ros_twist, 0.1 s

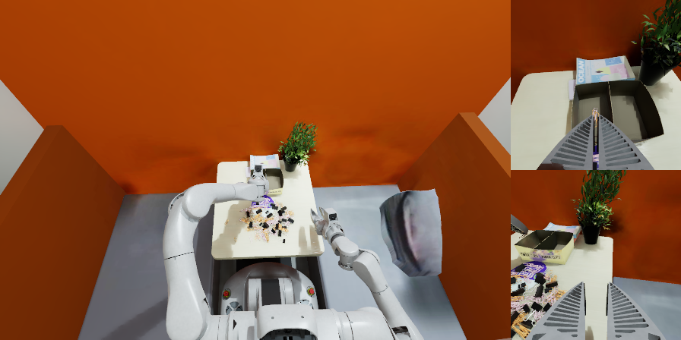R 534 -229 128, 84 11 -53, 14 -99 1, 35. L 722 38 121, 66 -5 -75, -8 -100 0, 4. Camera -81 60 1238, 62 0 -79, -2 -100 -1

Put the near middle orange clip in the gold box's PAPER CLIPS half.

right_twist: {linear: {x: 0.000, y: 0.000, z: 0.000}, angular: {x: 0.00, y: 0.00, z: 0.00}}
right_gripper: {position: 0.036}
left_twist: {linear: {x: 0.111, y: 0.013, z: -0.101}, angular: {x: -0.02, y: -0.09, z: -0.06}}
left_gripper: {position: 0.001}
